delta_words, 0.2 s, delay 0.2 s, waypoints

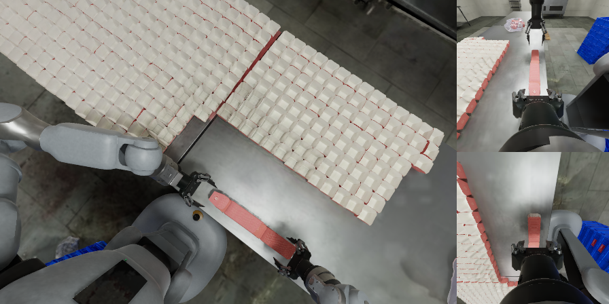R 175 850 -195, -29 94 20, -58 0 -82, 75. L -67 860 -26, 57 73 -39, -56 0 -83, 75. Camera 975, 0 99 15, 100 0 0

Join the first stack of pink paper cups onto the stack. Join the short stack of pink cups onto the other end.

done
